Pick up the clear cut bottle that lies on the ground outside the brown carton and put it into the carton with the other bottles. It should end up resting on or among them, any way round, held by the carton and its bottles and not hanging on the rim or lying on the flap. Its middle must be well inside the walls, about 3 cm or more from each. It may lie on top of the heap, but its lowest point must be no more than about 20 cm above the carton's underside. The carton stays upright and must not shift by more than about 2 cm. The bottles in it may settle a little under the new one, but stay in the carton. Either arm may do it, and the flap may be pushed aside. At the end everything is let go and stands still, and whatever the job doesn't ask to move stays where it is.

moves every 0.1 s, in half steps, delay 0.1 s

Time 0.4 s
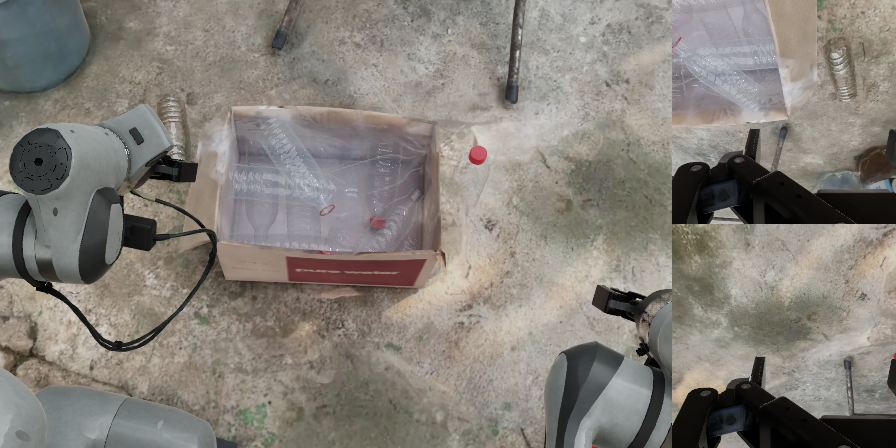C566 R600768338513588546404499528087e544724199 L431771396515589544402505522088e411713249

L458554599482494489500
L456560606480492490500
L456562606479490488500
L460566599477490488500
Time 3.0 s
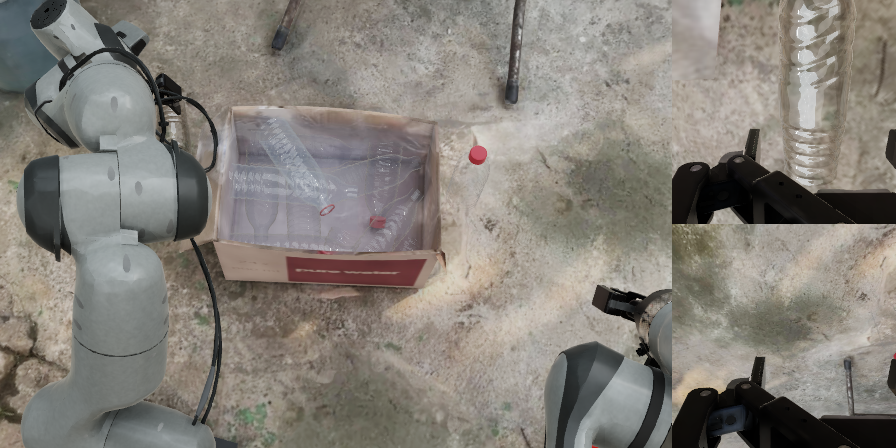C566 R600768338513588546404499528087e544724199 L415847454530595503405530487088e434723356

L518558503
L514548504
L508542506
L506526506
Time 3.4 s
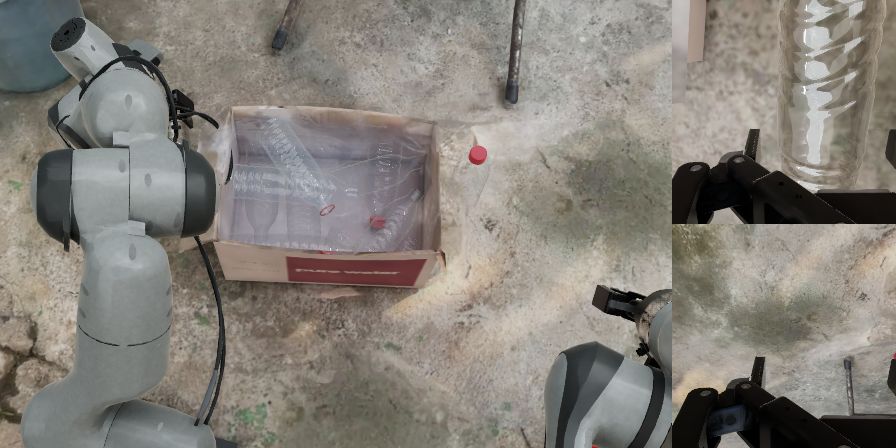C566 R600768338513588546404499528087e544724199 L419858453530595504405530487088e435728359

L506516505
L503508503500500500460
L501508502500500500460
L499506503500500500460
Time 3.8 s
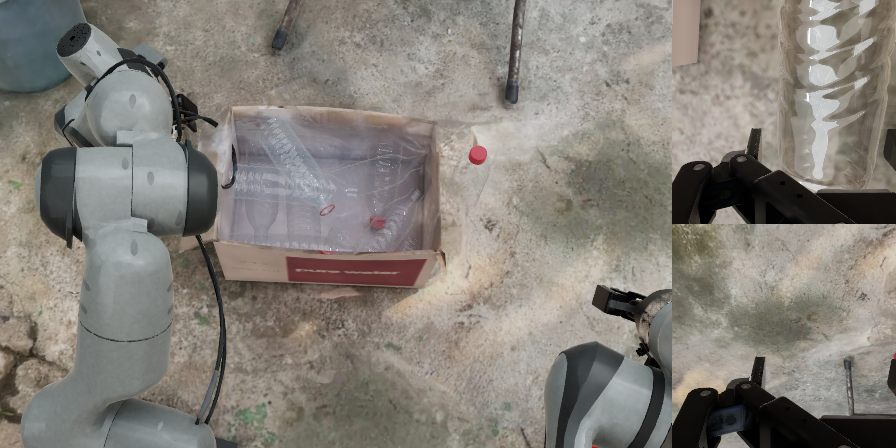C566 R600768338513588546404499528087e544724199 L419860454530595503405530487076e435729360

L499502504500500500460
L499500504500500500460
L501502502500500500460
L500502500500500500460
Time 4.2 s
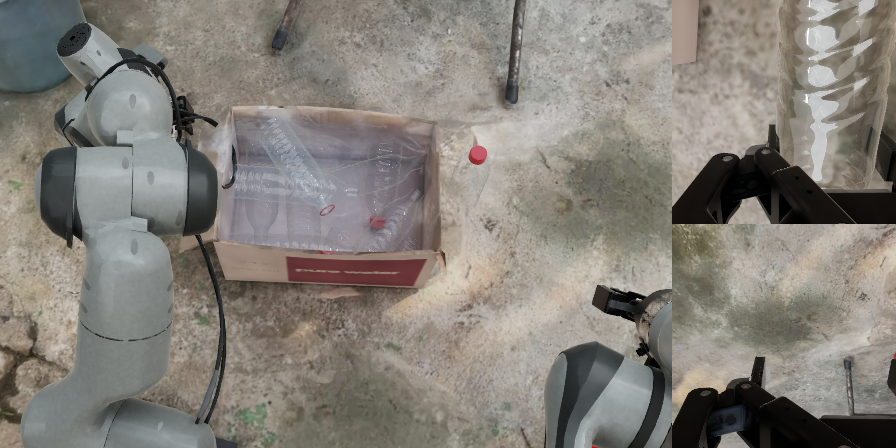C566 R600768338513588546404499528087e544724199 L419860454530595503406530487063e435729360

L501502502500500500460
hold
L494482502
L488464502
L480430498
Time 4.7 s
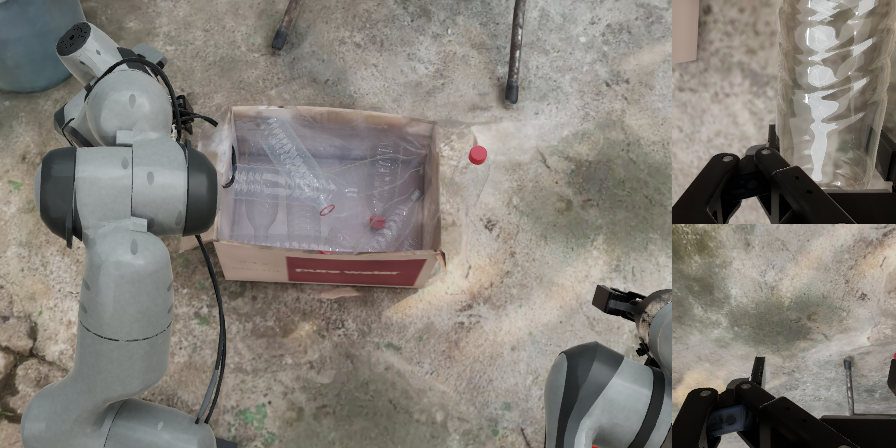C566 R600768338513588546404499528087e544724199 L418857455530595504405530487063e434727359

L479414492
L488394487
L495384485
L516386478
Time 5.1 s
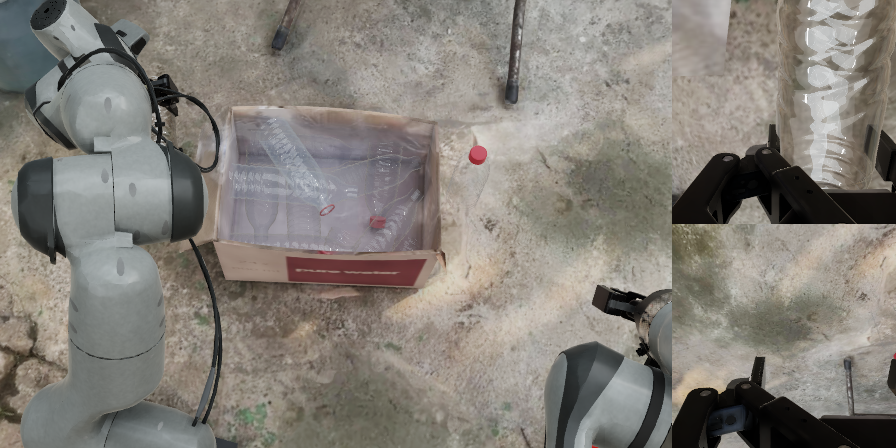C566 R600768338513588546404499528087e544724199 L415835453530595504406530487063e432718350

L531398473
L544428473501500504490
L543446478
L523478486
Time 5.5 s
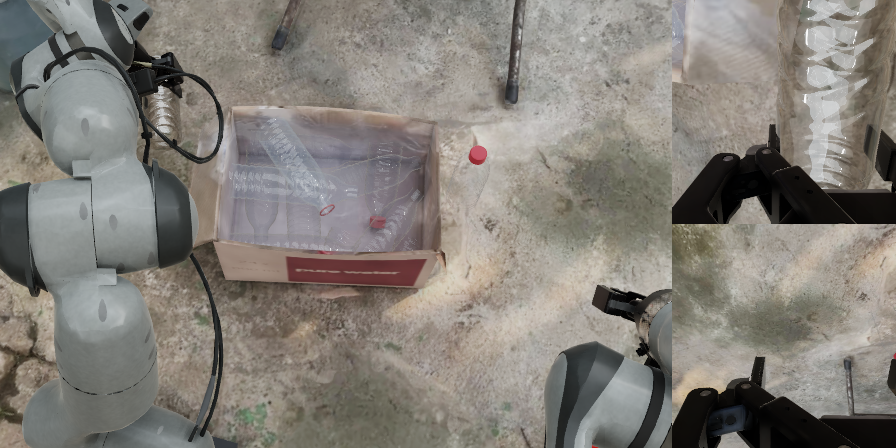C566 R600768338513588546404499528087e544724199 L424818449529596504405530488062e432710340

L503496495
L492506501
hold
hold
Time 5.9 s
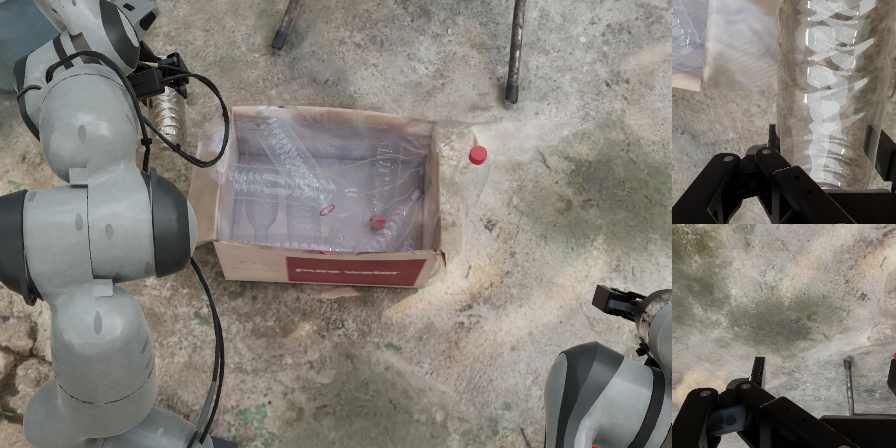C566 R600768338513588546404499528087e544724199 L424817448529596504405529487062e432707336

hold
L521484493503502503490
L541470485504504505490
L566458471506504506490
L569460468506502506490
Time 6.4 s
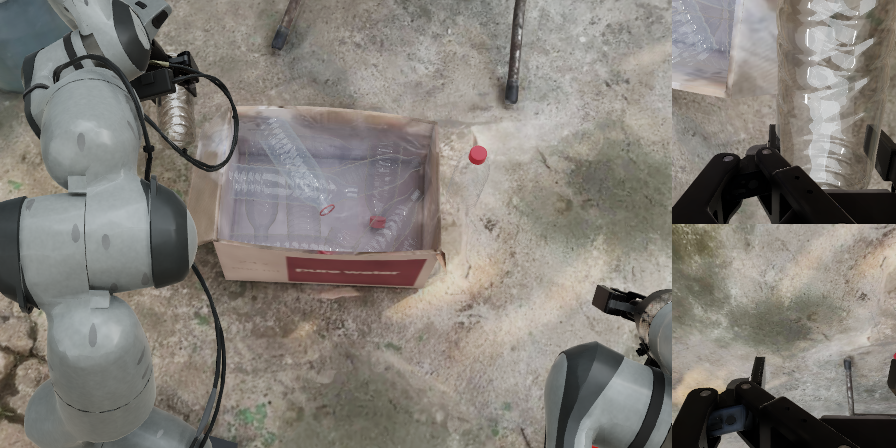C566 R600768338513588546404499528087e544724199 L432811445527596506404527491062e432705331

L585464463509504510490
L598466458511506513490
L609472455513506515490
L609480455513506515490
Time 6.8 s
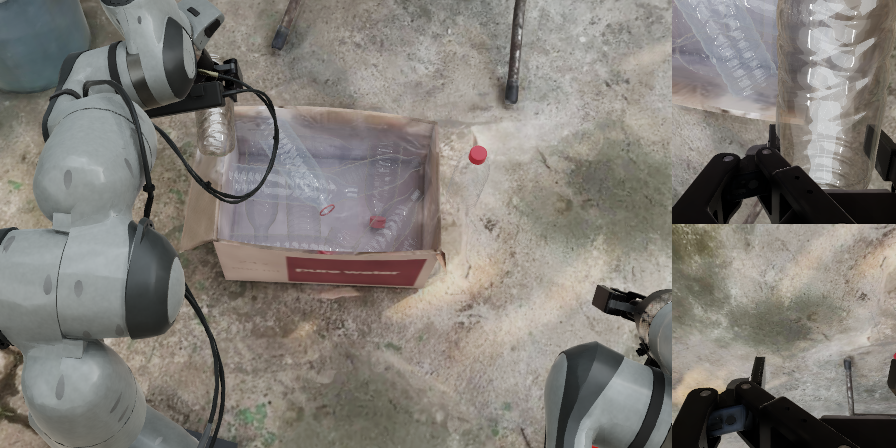C566 R600768338513588546404499528087e544724199 L453804437519597513402520497062e431700318

L608488457513504515490
L613492458513504515490
L613498458511506513490
L611504459511506513490
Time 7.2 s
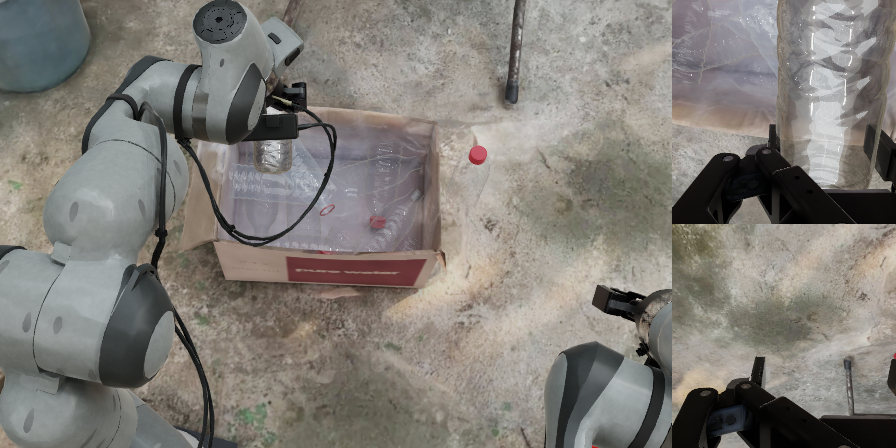C566 R600768338513588546404499528087e544724199 L478802428510597520401510503062e432698311

L609514461511504513490
L611522461511504513490
L608540464507504510490
L602550470506502506490
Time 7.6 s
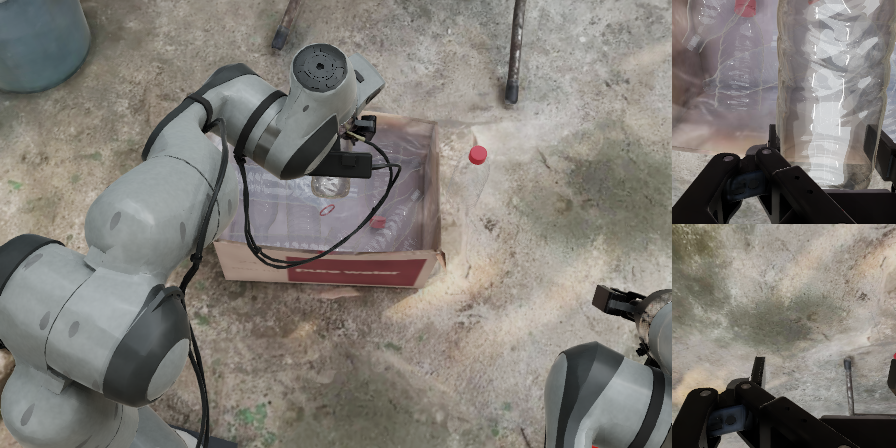C566 R600768338513588546404499528087e544724199 L502806419503596526400501508062e438699312

L579572477
L564584482
L534586494
L518582498
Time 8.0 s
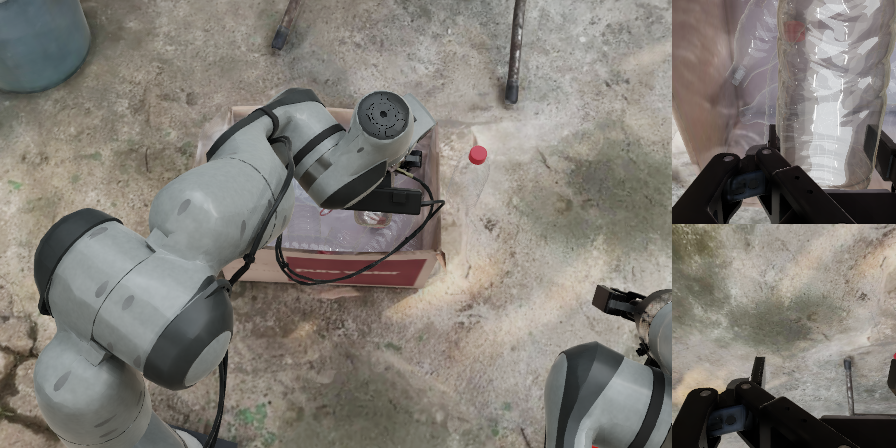C566 R600768338513588546404499528087e544724199 L516824414502596527400499508062e448702319

L505566503
L503556501
L501538502
L500528500
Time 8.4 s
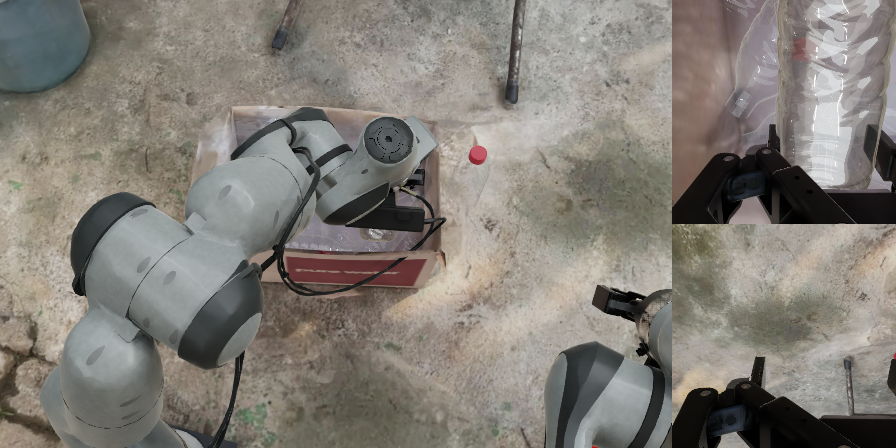C566 R600768338513588546404499528087e544724199 L517836414502596528400499508062e454706324

L500512500
hold
hold
hold
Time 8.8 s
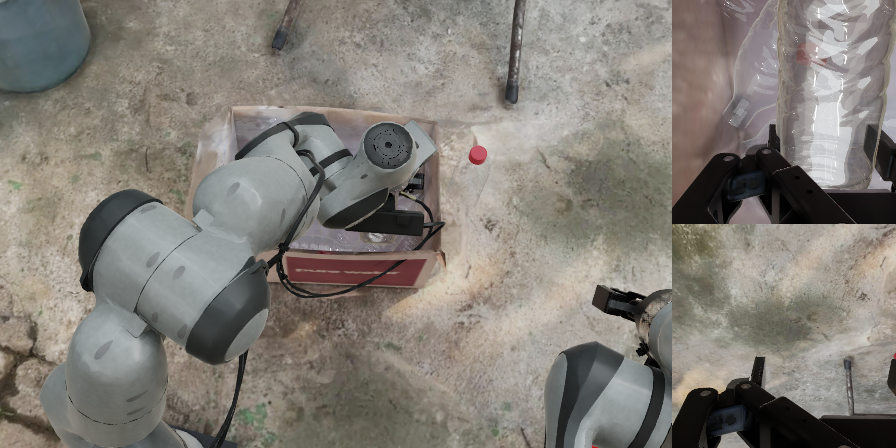C566 R600768338513588546404499528087e544724199 L517837414502596528400499508062e455707325

hold
hold
hold
hold
L500502500500500500516
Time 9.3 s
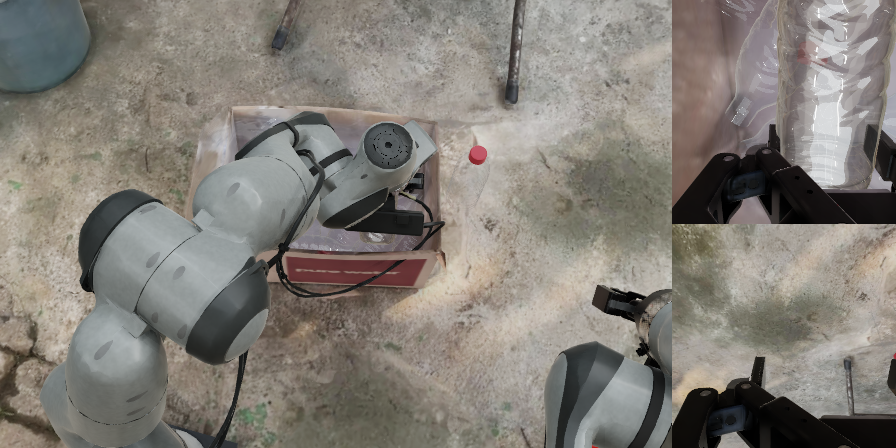C566 R600768338513588546404499528087e544724199 L517837414502596528400499508062e455707325

L498502501500500500516
L498500501500500500516
L500500500500500500511
L502494499
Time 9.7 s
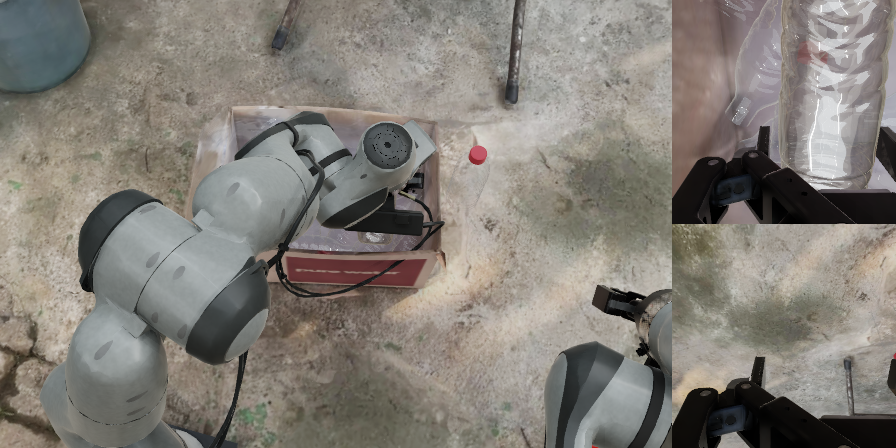C566 R600768338513588546404499528087e544724199 L517837414502596528400499508078e455707325

L500488500
L500466500
L499450498
L499418498
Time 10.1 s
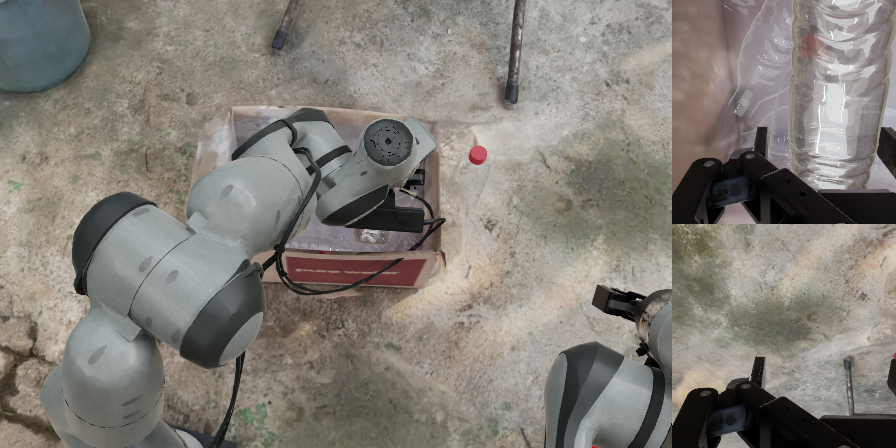C566 R600768338513588546404499528087e544724199 L517831415502596529400500508078e452705322

L499400498
L499390498498500501509
L499396496498500501509
L501422497498500501508
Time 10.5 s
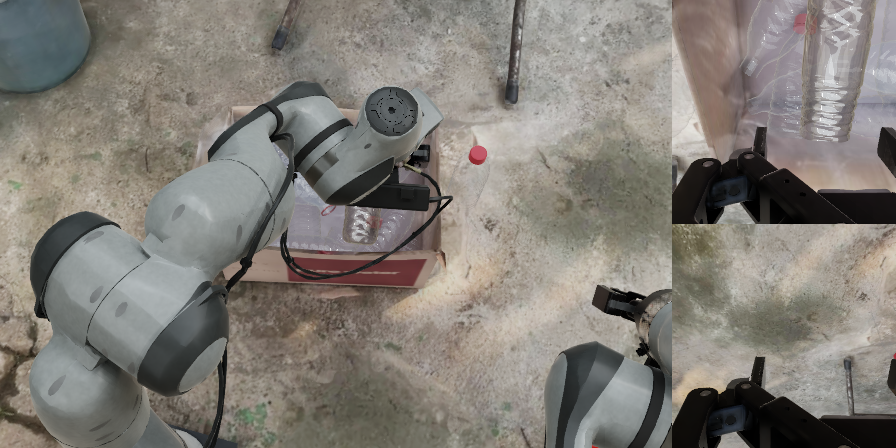C566 R600768338513588546404499528087e544724199 L517809415502596529400500508087e445700315

L500440500
L502474499
L502494499
L501506497
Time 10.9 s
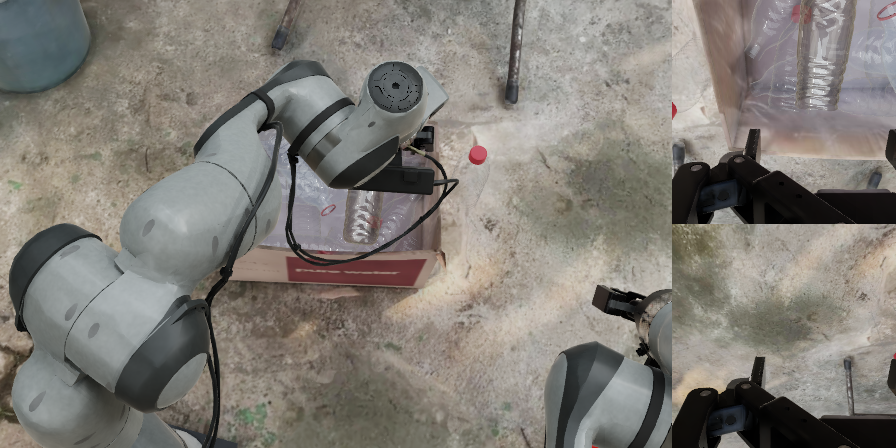C566 R600768338513588546404499528087e544724199 L517801414501596528400499508087e441699312

hold
hold
hold
hold
hold
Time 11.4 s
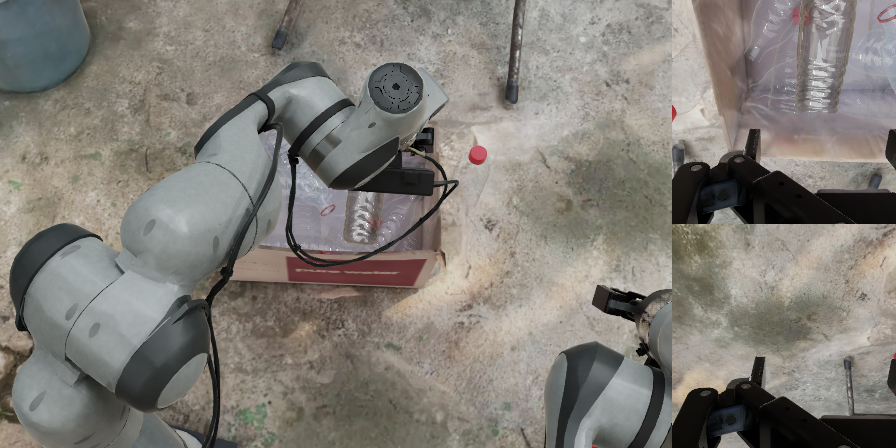C566 R600768338513588546404499528087e544724199 L517801414501596528400499508087e441699312

hold
hold
hold
hold
